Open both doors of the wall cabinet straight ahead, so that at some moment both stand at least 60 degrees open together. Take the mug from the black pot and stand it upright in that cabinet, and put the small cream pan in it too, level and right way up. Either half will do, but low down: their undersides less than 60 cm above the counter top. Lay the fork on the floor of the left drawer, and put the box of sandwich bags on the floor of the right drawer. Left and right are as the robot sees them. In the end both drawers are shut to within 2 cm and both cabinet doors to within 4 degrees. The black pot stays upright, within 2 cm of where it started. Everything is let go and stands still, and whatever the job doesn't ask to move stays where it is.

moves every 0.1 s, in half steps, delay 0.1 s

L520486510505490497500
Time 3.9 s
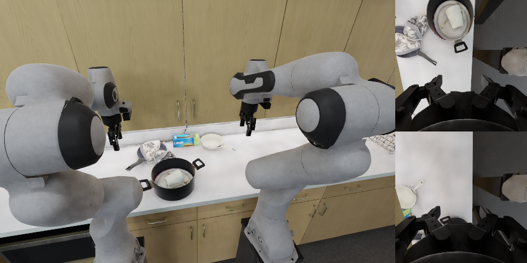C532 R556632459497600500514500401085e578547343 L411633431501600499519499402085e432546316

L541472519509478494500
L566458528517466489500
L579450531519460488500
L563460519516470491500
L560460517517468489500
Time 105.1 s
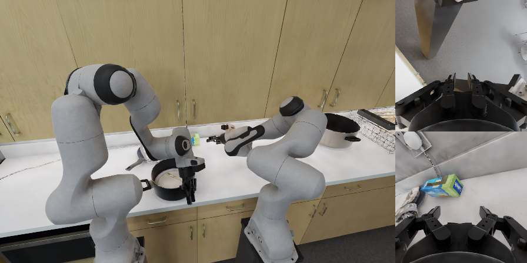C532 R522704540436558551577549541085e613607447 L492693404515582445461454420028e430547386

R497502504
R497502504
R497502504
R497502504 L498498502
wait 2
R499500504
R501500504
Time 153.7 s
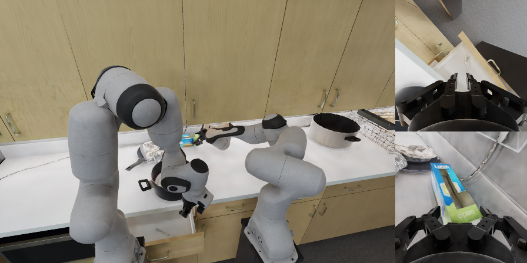C532 R490711559426554541532474591085e596634455 L486707399483598512448501414020e455546365

R512490404475522501500 L503434458525528499500
R509490400474522499500 L501458457529530500500
R505490401473524501500 L500492461531532500500
R502490404475524501500 L499518465530532502500
R500490414478522499500 L500546471525530505480
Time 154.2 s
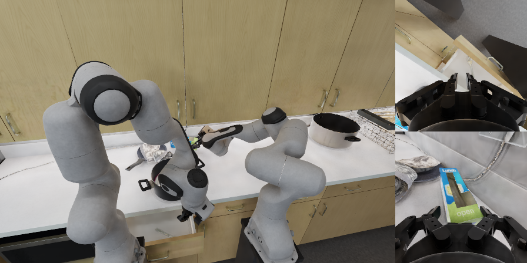C532 R488711546429553546546487588085e596624456 L488700390488595528433514427020e445542360

R502492423480520500500 L503568476523528507480
R510492443484514497500 L506564491517520508482
R518494463489510496500 L513574497515518507500
R527494479491506494500 L523582499515520505500
R529496488493504494500 L526576501514518503500
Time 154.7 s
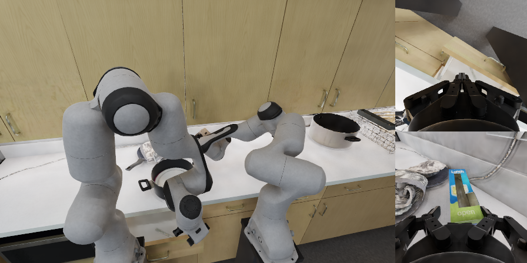C532 R484710536431554548554495584085e591618457 L485710382491592539424518438001e459547359

R529496490493504494500 L528586496512518501500e618574500
R527496489493504494500 L530592492510518500499e616582502
R524492491495504495500 L529584496509514498499
R517484497 L531588500509512498499
R509480504 L532594505509512494499
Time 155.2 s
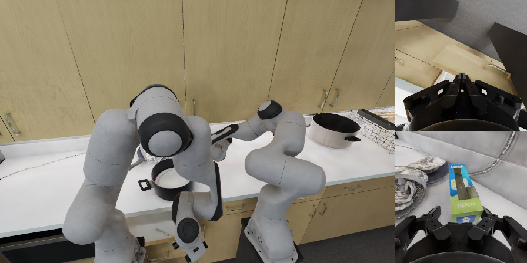C532 R487712534432557547555497583085e592615457 L486724377493590543418519446001e478558357

R501482506 L533584509508510493499
R497490505 L531592509508510491499
R495500503 L532596511508510489499
R498508502 L534580513508510489499
R500508502 L534574513506508489499e545574528
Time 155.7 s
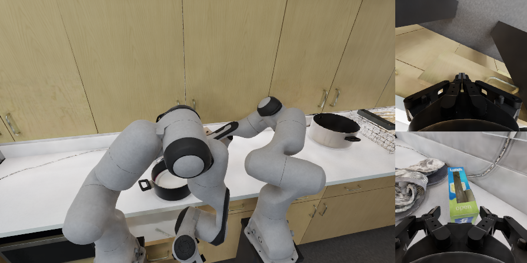C532 R488708535433558547555496583085e591610457 L486739375497589546416523451001e491572356

R499506504 L536568514504508489499e536566534
R499504504 L537546516502506488499
R497502504 L535528520502502490499
R497502504 L535514530504502491499
R497502504 L535504538506502491499
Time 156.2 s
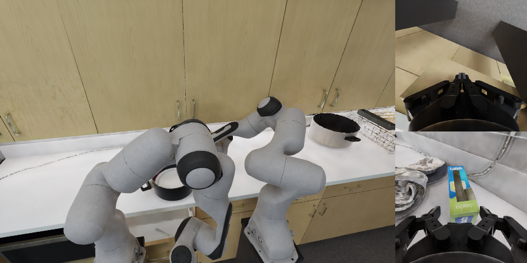C532 R488709535434558547556496583085e591611457 L485749374499588547415524453001e497582358

R497502504 L533500548508504491499
R497502504 L530500553508504491499
R497502504 L524500572509504494499
R497502504 L518500590513502495499
R497500505 L515502603517502495499
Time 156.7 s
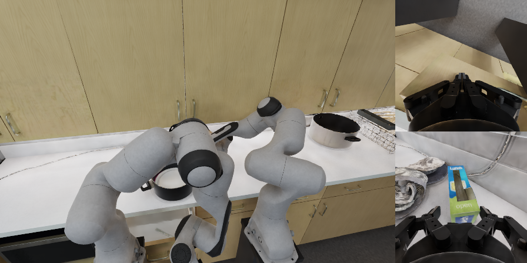C532 R488709534434558547556496583085e591611457 L485749378500587549415525454001e497583359

R500500500 L500500500500500500499
R500500500 L500500500
L504500493
L510498502
L517496508
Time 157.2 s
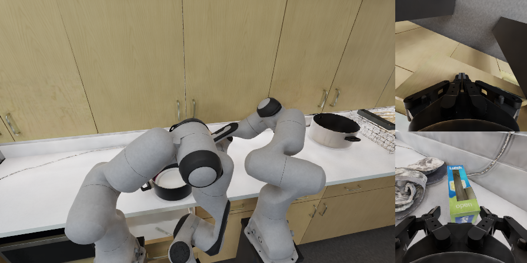C532 R488710535434558548556497582085e591612457 L482749378497588547415523453001e498584360

L520496510
L521496508
L521496508
L520496510
L521496508
L519496508
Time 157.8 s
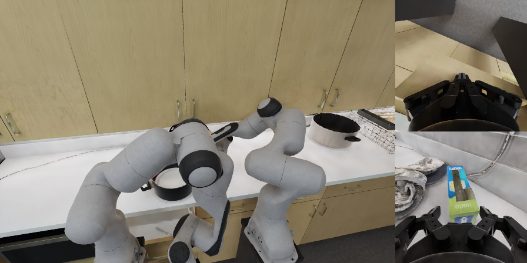C532 R488710535434557548556496583085e591612457 L482749378498588548415523453001e498584360

L513496505
L508496502
L504496501
L502496500
L502496502
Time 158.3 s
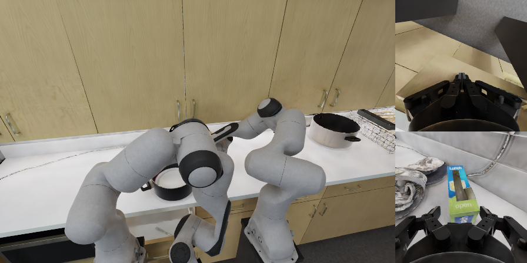C532 R488710535433557548556496583085e591612457 L484749379499587549415525454001e498584360

L502496502
L499496512502500500499
L495496522
L492498529504500503499
L488498536505500503499
L484498556509500504499
L480498577513500505499
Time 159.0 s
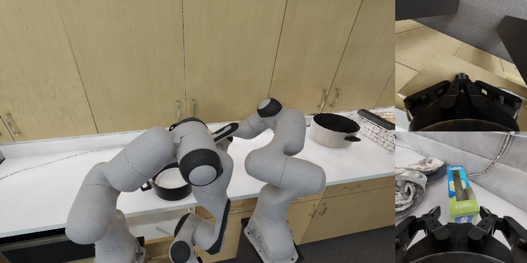C532 R488710535433557548556496583085e591612457 L484749381500587550415526454001e497583361

L475498601519500506499
L471498619523500507499e502518539
L467500628527500508499e503524544
L465504628527500510499
L463506625526500512499
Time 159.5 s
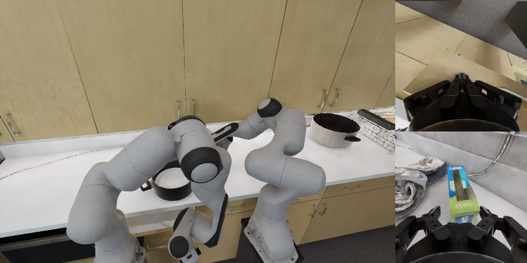C532 R488710535433557548556496583085e591612457 L483748394500582557416531456001e497584364

L464508621524500513499
L466512613522502513499
L468514602520502512499
L471514588518502512499e510540529
L474516574516502512499e509538526
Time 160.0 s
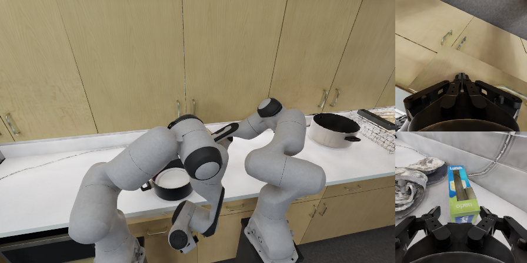C532 R488710534433557547556496583085e591612457 L479747411497574567415534459001e497586369

L476516564514502511499
L478514557510502510499
L479514551510502510499
L480514547508502510499
L481514543508502510499
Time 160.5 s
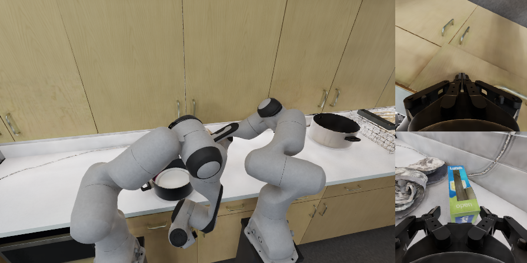C532 R488710534433557547556496583085e591612457 L478747419496570571415535461001e497589372

L481514543508502510499
L480514545508502510499
L480512545508502510499
L481512541508502510499
L482512537506502509499
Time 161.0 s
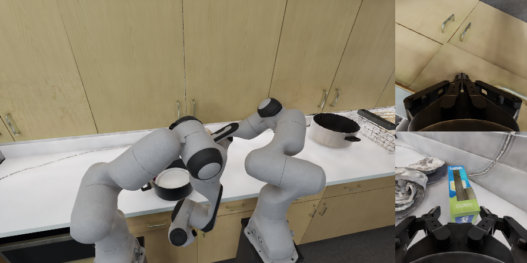C532 R488710534433557547556496583085e591612457 L477747421496569573415536462001e497590373

L483512533504502509499
L484512529504502509499
L484512527504502509499
L484512527504502509499
L484512525505502507499
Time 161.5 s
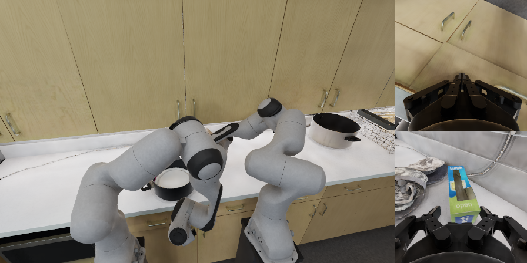C532 R488710534433557547556496583085e591612457 L477747423496568573414535463001e498590373

L486512518503500507499
L488512508
L492510500
L494506501
L500500500500500500499
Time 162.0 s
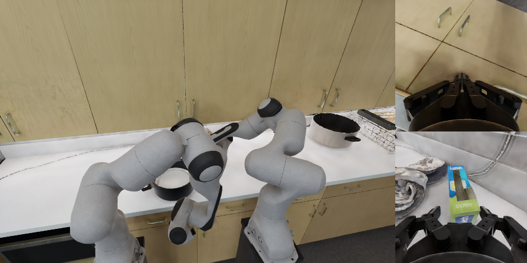C532 R488710534433557547556496583085e591612457 L476748426495567574413533464001e498593374

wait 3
R495498503496494499500 L493502476498498502499
R489496506494488501500 L488506450497494504499
R487494512492482500500 L492506433498494502499
R490490520492480500500 L505502417
R494494521496488501500 L533498423502504490499
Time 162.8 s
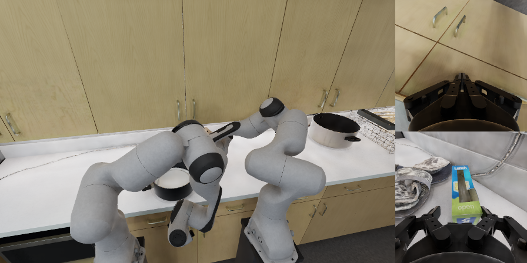C532 R486709534430559540549499587085e593612456 L473750423492567574413531462001e499594373

R496500520 L554494436506508481499
R493506513 L575496455511512468499e509500467
R488510508 L587500467513514458499e512510472
R488510508502500502460 L597506477513516450499
R488510508502500502460 L601512487509516447499
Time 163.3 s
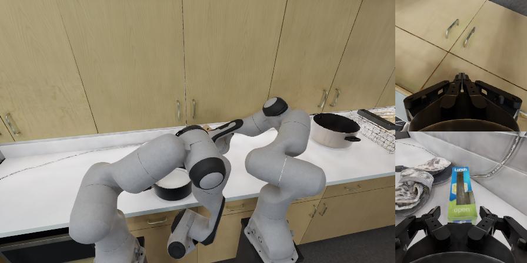C532 R487708535429560536546501589084e596612456 L482751418505562578416545469001e501597370

R488510508502500502460 L604514493507518446499
R490508508502500502460 L607514496507518446499
R492506509502500502460 L607512496508520444531
R497508505502500500460 L608510494506520444531
R504494499502500500460 L604508491504520444529e510552490
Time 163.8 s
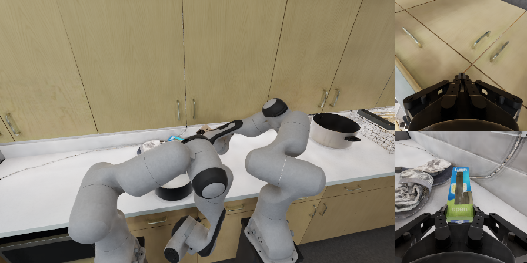C532 R485708536428559536546501589049e596613456 L499753423530549582432571483008e503606369

R511480494500500498460 L604506491503522446518e509554494
R528474483 L602502493503522446506
R540468474 L599498494501520445500
R559466461 L595496496499520445500
R572462450 L591494497499522447500
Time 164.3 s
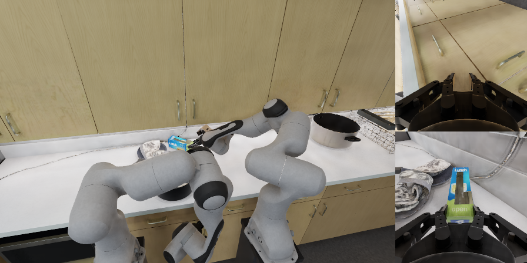C532 R486708536428559536546501589049e597614455 L514754426553530579456590495032e505617369

R563462452 L571492494498518459500
R557462453 L564490495498516463500
R546462457 L561488492495516464500
R539462459 L561484490495516464500
R532464464 L553484489494514470500e501522484
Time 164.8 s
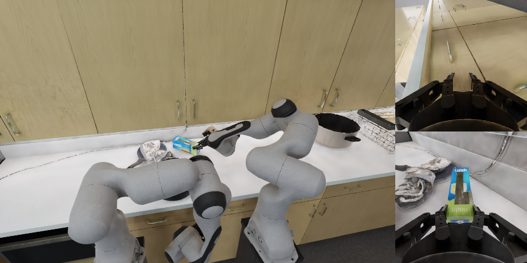C532 R495707532427558536546502589049e605613452 L523754429566515574477597501032e504627369

R527466469 L550486488495514474500e501518484
R522468472 L548484486495514474500
R519470475 L549482482495516474500
R519470477 L549482482495516474500
R519470479 L549484482495516476500
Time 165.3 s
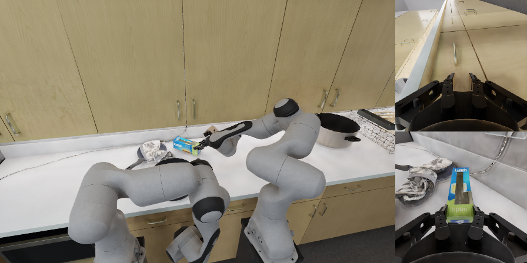C532 R496706530427558536546502589049e607611451 L527753432570506571489599503032e504633369

R521470480 L547484481494514478500
R519474479 L541484480494512482500
R516478481 L536486477495510487500
R511484488 L532484476494508491500
R505490495 L532484476494508491500
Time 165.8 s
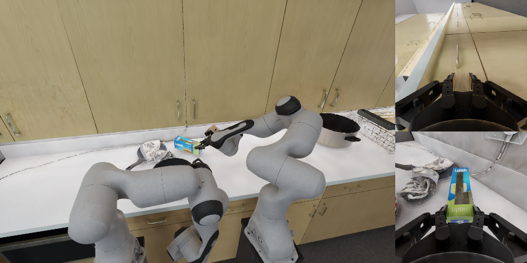C532 R498703528428559536545500589049e608608450 L529753432573501568496600504032e503636369

R500496502 L532484476494508491500
R497502504 L527484477495506493500
R497506505 L520488482497504495500
R497508505 L511490488
R497508505 L503490496
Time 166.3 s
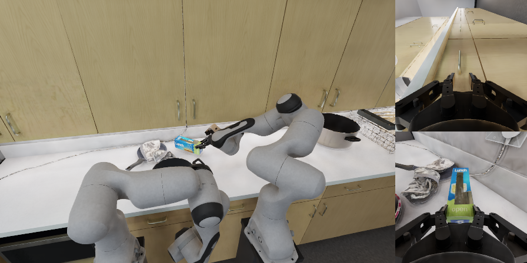C532 R499701527428560536545500589049e608605449 L533752429576499565500600502032e503636368

R495508505 L497492504
R495506505 L497492505
R496504507 L495494505
R498502508 L493494505
R498502508 L491496504
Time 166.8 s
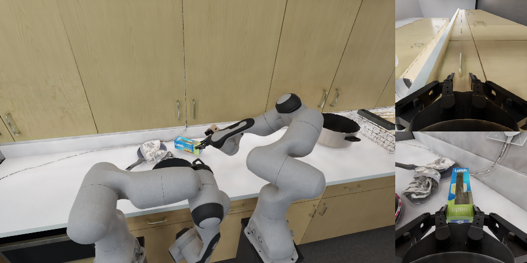C532 R498702526429560536545501589049e608605450 L534752429576499565501600502032e504636367

R499502506 L491498504
R499502504 L495500503
L498500500
hold
hold
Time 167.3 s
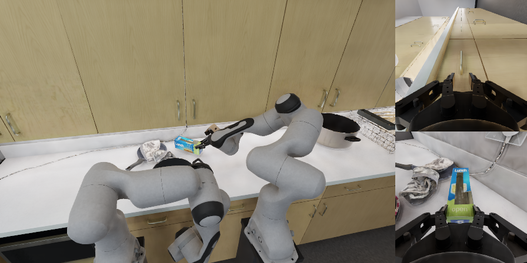C532 R498702527429560536546501589049e607605450 L533751430576499565500600501032e504635368

L502502498
L500502498
hold
hold
hold
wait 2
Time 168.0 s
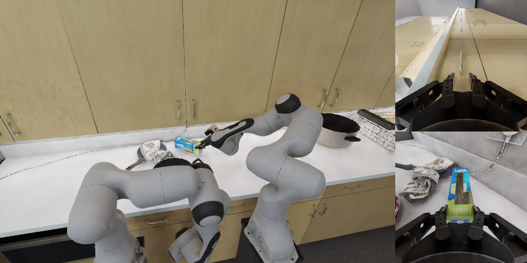C532 R498702527429560536546501589049e607605450 L533751429576499565500600501032e504635368

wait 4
L514498511
L528496522
L542494533
L553494542
L556498545
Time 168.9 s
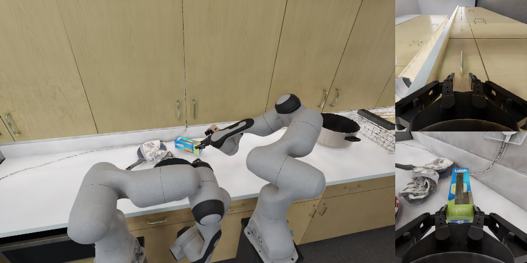C532 R498703528429560536546501589050e607606450 L535750431575500567500600500032e504633368

L553504542
L539508529
L525510516
L515510505
L512512501502506502500
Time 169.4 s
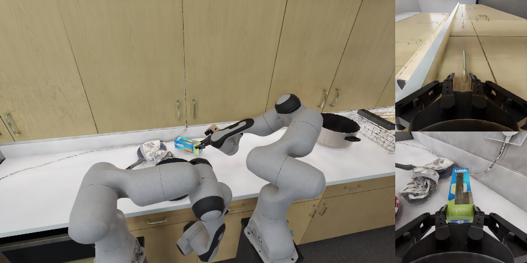C532 R498702528429560536546501589050e607606450 L541749437574499568501600500032e504632370

L512512501502506502468
L512510501502506502468
L510508502502504502470
L507506504502504500484
L507498504505504497492
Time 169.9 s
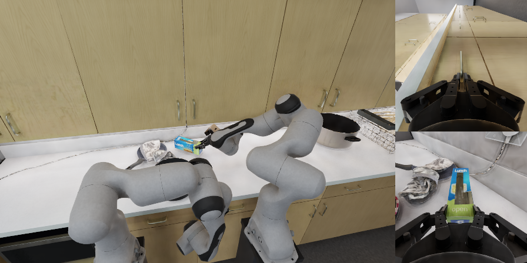C532 R498702528429560536546501589050e607606450 L542751437574502567498600499008e503632370

L508498502505504497492
L508498502505504497492
L508498502
L508498502
L508498502
L508498502
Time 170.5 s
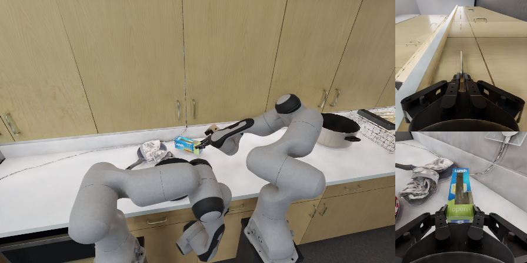C532 R498702528429560537546501589049e608606450 L542751437575500566499600500008e503633370

L514498472
L520498443
L524498425
L527498401
L531498382
